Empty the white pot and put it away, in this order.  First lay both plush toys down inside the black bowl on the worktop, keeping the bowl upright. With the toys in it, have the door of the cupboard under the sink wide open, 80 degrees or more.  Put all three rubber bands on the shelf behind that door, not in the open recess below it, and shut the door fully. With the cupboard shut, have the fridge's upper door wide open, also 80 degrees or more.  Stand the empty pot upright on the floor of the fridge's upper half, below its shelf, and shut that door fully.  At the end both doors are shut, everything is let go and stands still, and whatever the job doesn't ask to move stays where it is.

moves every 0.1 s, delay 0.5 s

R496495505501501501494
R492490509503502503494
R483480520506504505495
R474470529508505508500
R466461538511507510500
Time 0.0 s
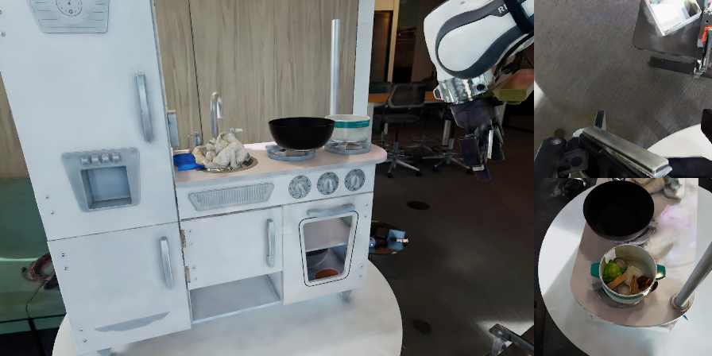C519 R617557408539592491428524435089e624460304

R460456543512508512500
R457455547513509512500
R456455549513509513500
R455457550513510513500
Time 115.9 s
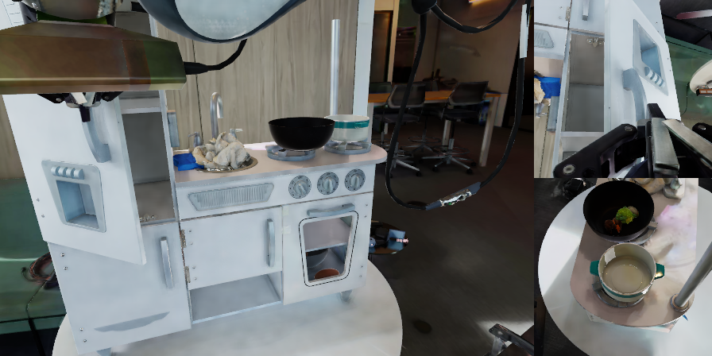C519 R442515360457567560418498443000e588465323

R501513532508475512500
R492514512506481510500
R486516496504486507500
R485512483500491505500
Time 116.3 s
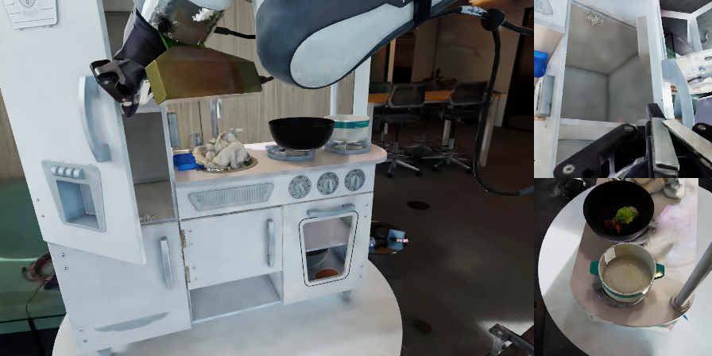C519 R450516375437561549438499421000e600461321

R485506477499494505500
R486503470498496504500
R487503464497498503500
R486505459497499502500
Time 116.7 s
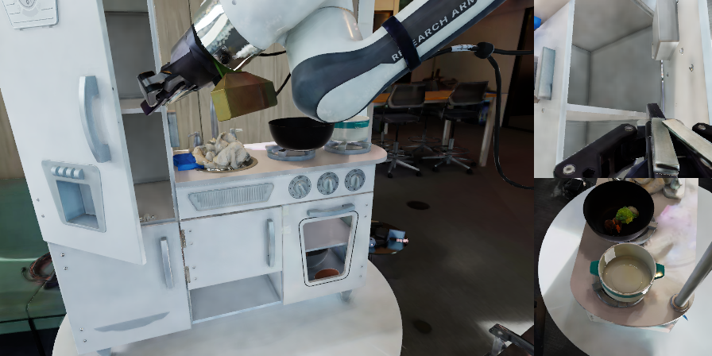C519 R449517383424551540454502411000e600461325

R485507457497500501500
R480507454
R476508453
R470508454
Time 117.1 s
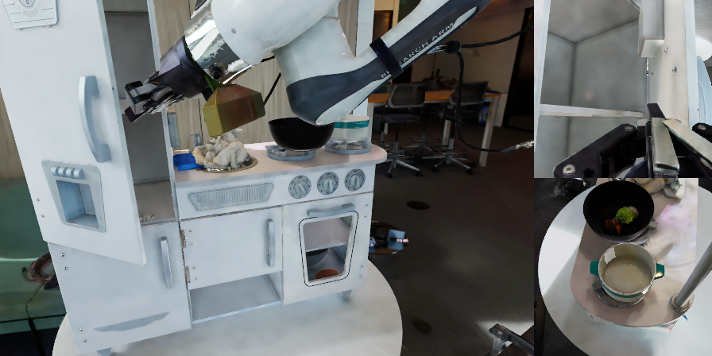C519 R444518378420547537460503409000e596462328

R465509456
R462509461
R459509464
R459509470497500500500
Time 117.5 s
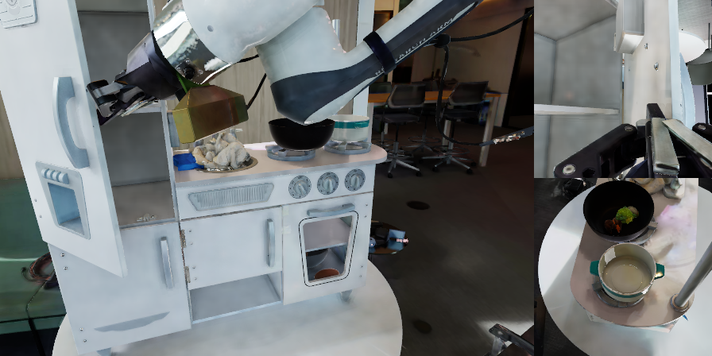C519 R438517366419546536460502408000e594463327

R460509474497500500500
R463509479
R466509483
R470508486
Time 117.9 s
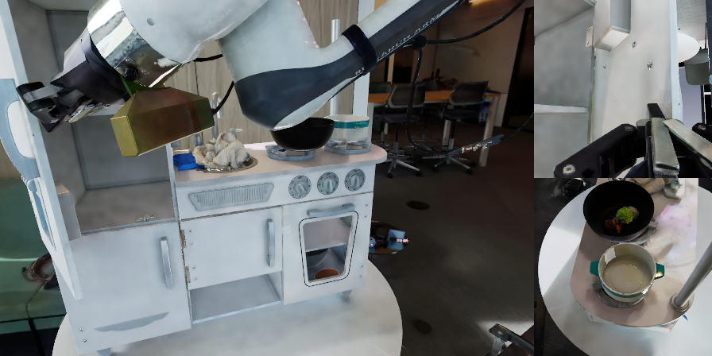C519 R426517352419546537460503408000e587466328

R474507488
R483507491
R490506494
R496506496
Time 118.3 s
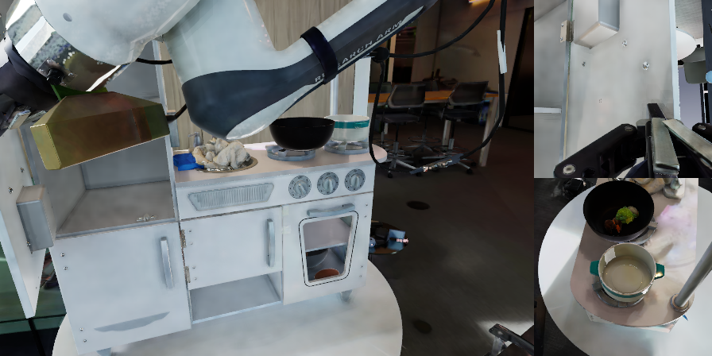C519 R416517345419546537459501409000e579469329

R500505497
R502505497
R503505496
R503505496
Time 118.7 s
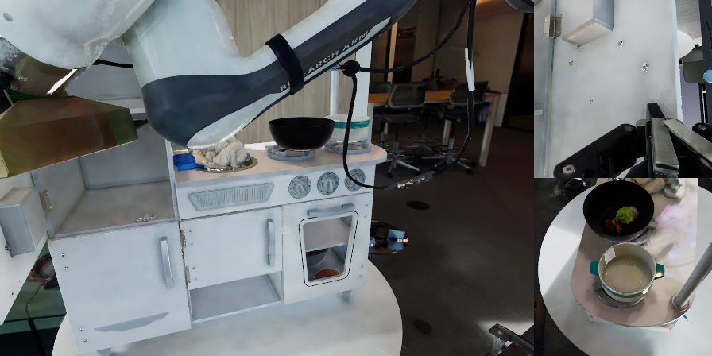C519 R409518343419547536459500409000e573473330

R503505497
R503504498
R503503499
R503502500
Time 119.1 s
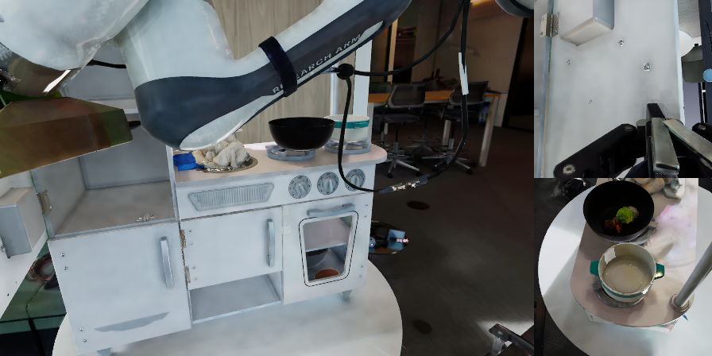C519 R407518343419546536459500409000e572474331

R503501500
R502500500
R502499500
R502498500
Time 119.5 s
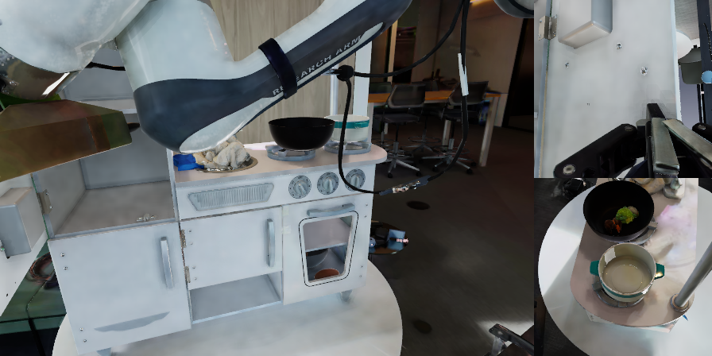C519 R407519342419547536460500408000e572474331

R502498500
R502498501
R502498501
R502498500
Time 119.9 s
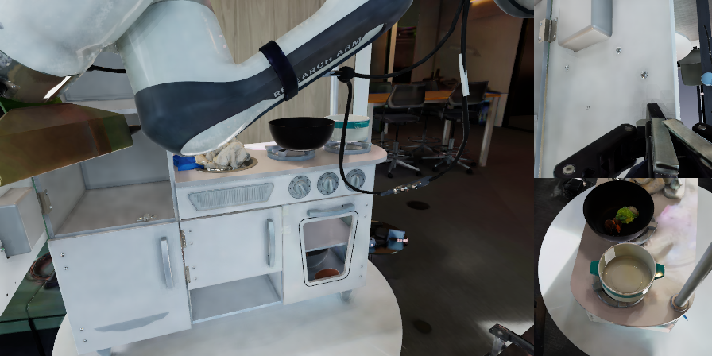C519 R408520342419547536460501408000e572474331

R502499501
R501499501
hold
hold
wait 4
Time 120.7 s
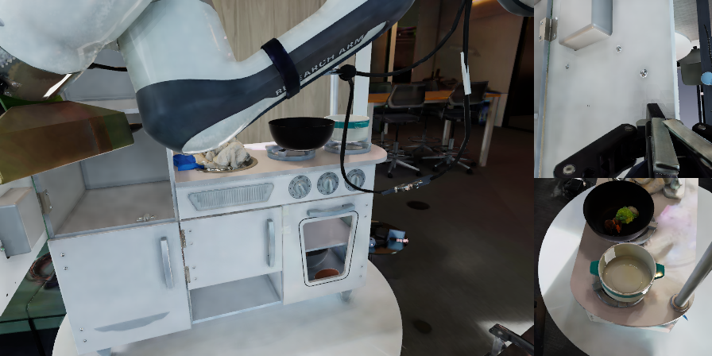C519 R408519342419547536460501408000e572474330

hold
R507500504499503499500
R514499508498505499500
R529498517497511497500
R542497525497517496500
R557495532496523494500
R567494535496526494500
R573494537495528494500
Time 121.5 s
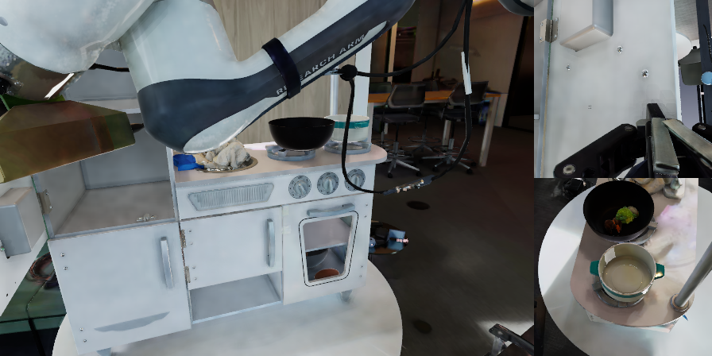C519 R409520342420548535459499409000e574473330

R576495538495528494500
R577496539495528493500
R576497538495527493500
R574497537496525494500
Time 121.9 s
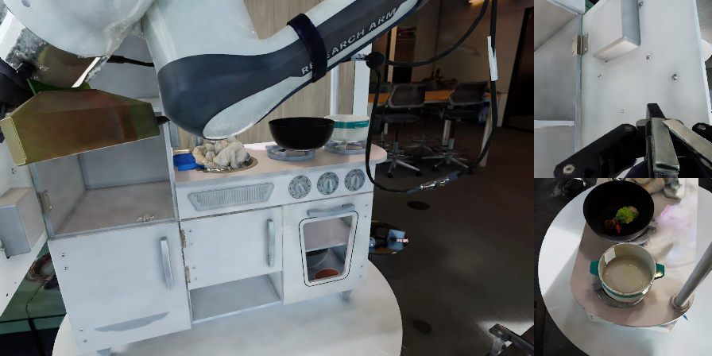C519 R418519349427553544447497415000e579469328

R573498536496523495500
R572499536497521496500
R571499537497519496500
R570500536497517497500
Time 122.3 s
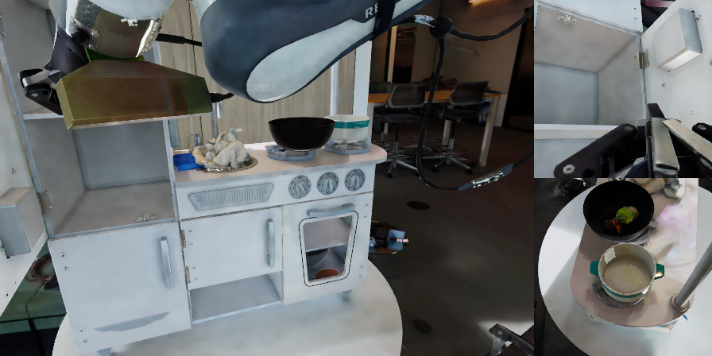C519 R439517361445560558426497433000e591463323

R570500536497515497500
R570500535498512497500
R570500535498509497500
R569500534499507497500
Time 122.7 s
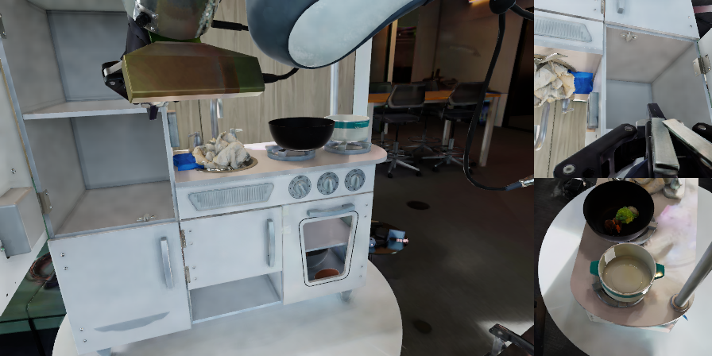C519 R461517374464567565412499453000e603460317

R567500533499506497500
R565501533499505498500
R563501533498504498500
R562501534498504499500
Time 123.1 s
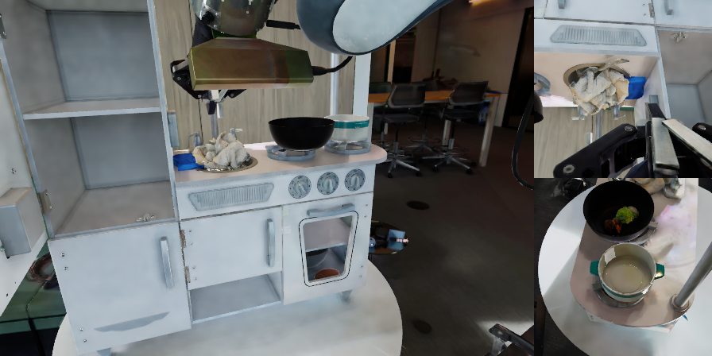C519 R479517385473569567406498465000e612459313

R561501534499504499500
R559501535499503499514
R557502536500501498509
R555503539500499498506
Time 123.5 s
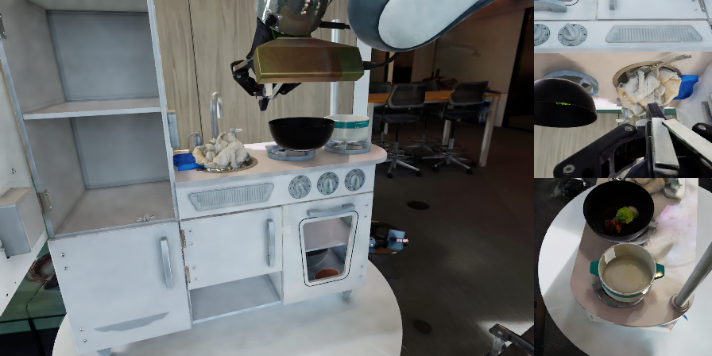C519 R500518397481572567404499474000e622459309

R553504541
R551506544501496499508
R549507546502495499508
R547508549503493499518
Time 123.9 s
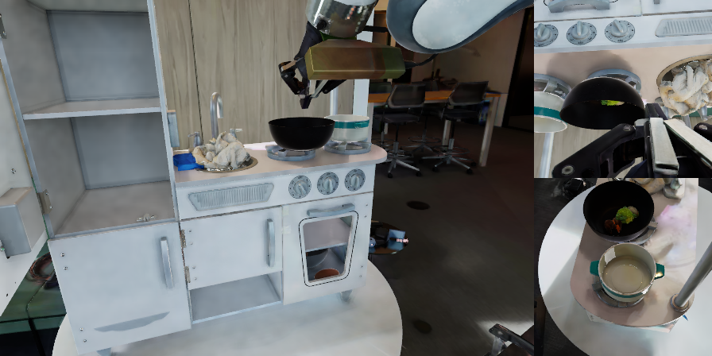C519 R520519409485573566402499480007e631460305

R545509551504491498511
R543510554505490498521
R541511556505489497512
R536512555505489497525
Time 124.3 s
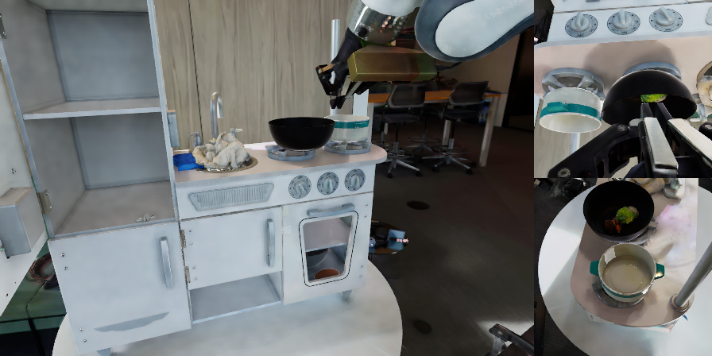C519 R539521424484574565402497479017e637462303

R531512553505490496517
R520510543503491496514
R510507534502492496508
R499502524502494497500
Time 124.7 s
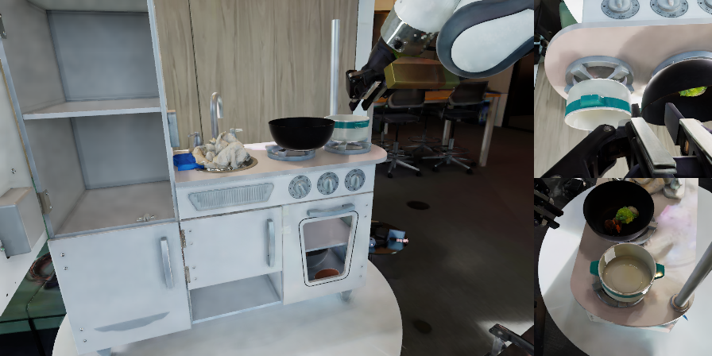C519 R553524437478572566404496473033e639462305

R493498517502496497500
R491496513502497496500
R490496511502497496500
R491496511502498496500
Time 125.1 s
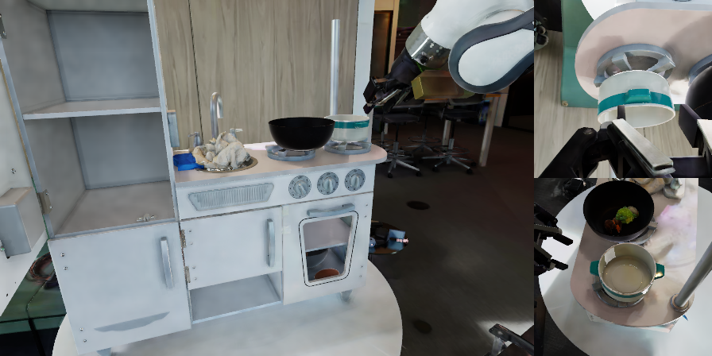C519 R566528449473570566406497466054e641462310

R492496511501498496500
R493497510501499497500
R495499508
R498500505
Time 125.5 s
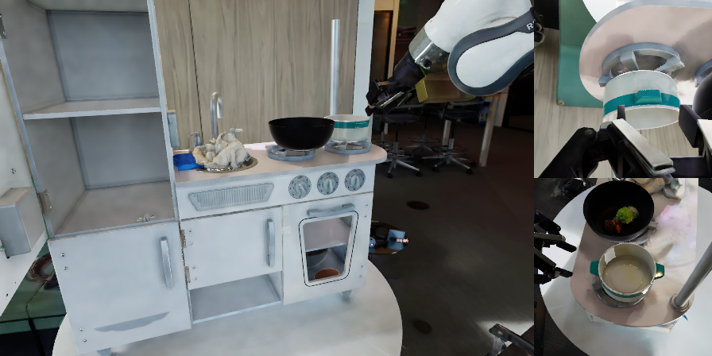C519 R568529452471570566407497463054e641462313

hold
R502500499
R502500497
R502500497
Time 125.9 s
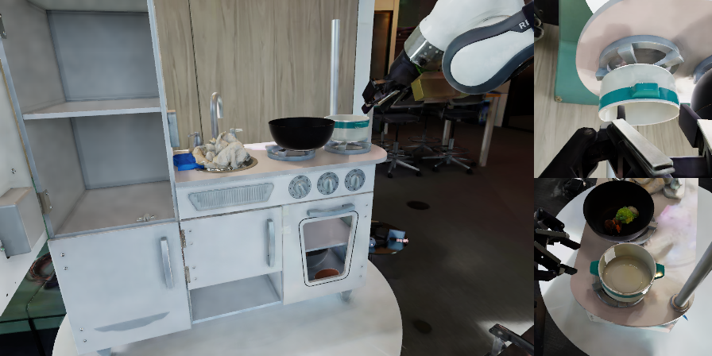C519 R566528454472569566408499462054e639461314

R502500497
R502500497
R502500496
R501500496
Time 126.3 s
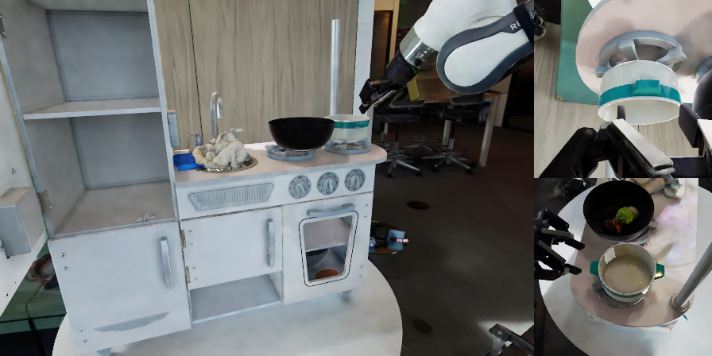C519 R565528456473569567407500462054e638461315

R501500496
R501500496
R501501497
R500501497
R500501498
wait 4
R499505504
